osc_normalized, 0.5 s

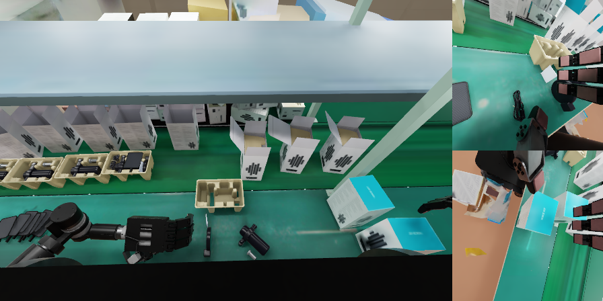R 235 -690 323, 26 85 -46, 77 -47 -44, 100, tips -34 87 164, 25 194 214, 20 220 190, 21 239 159. L 320 201 113, -51 -46 -72, -65 76 -2, 77, tips -25 -97 159, -11 -177 185, -16 -200 160, -15 -218 130. Base. Camera 114 -1 938, 61 -2 -79, -3 -100 1

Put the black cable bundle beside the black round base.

[0.000, 0.000, 0.000, 0.000, 0.000, 0.000, -0.70, 0.000, 0.000, 0.000, 0.000, 0.000, 0.000, 0.000, 0.000, 0.000, 0.000, 0.000, 0.000, -0.002, 0.081, -0.038, 0.045, -0.009, -0.021, -0.25, 0.000, 0.000, 0.000, 0.000, 0.000, 0.000, 0.000, 0.000, 0.000, 0.000, 0.000, 0.000, 0.000, 0.000, 0.000]
